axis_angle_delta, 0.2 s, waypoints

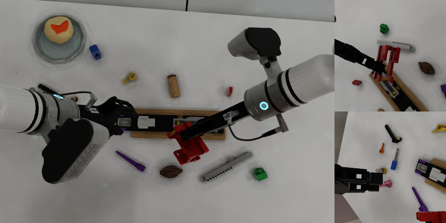R 286 -22 128, -25 66 -70, 32 -63 -71, 27. L 295 104 161, 17 -49 -86, -65 60 -47, 37. Camera 159 19 910, 21 1 -98, 5 -100 0

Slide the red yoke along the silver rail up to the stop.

right position: 0.2 0.2 0.2; rotation: 0.99 -0.11 0.10 0.3; gripper: 1.6
left position: -0.5 -2.1 -0.4; rotation: -0.85 -0.05 -0.52 7.6; gripper: 3.6
